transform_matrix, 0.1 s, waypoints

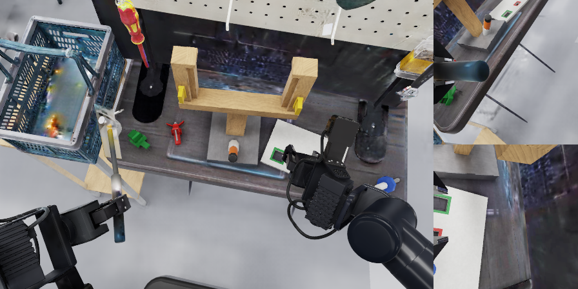R 505 -89 104, 62 12 -77, -1 -99 -16, 49. L 305 248 197, 54 -30 -79, -32 79 -52, 19. Camera 231 46 857, 32 7 -94, 21 -98 0
right matrix: 0.784 -0.008 0.620 0.505 -0.106 -0.987 0.121 -0.089 0.611 -0.161 -0.775 0.104; gripper: 0.049
left matrix: -0.784 -0.315 0.535 0.305 -0.526 0.795 -0.302 0.248 -0.330 -0.519 -0.789 0.197; gripper: 0.019

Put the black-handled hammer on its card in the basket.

right matrix: 0.732 -0.123 0.670 0.562 -0.134 -0.990 -0.036 -0.121 0.668 -0.064 -0.742 0.072; gripper: 0.050
left matrix: -0.780 -0.457 0.428 0.301 -0.583 0.780 -0.228 0.319 -0.229 -0.427 -0.875 0.215; gripper: 0.006
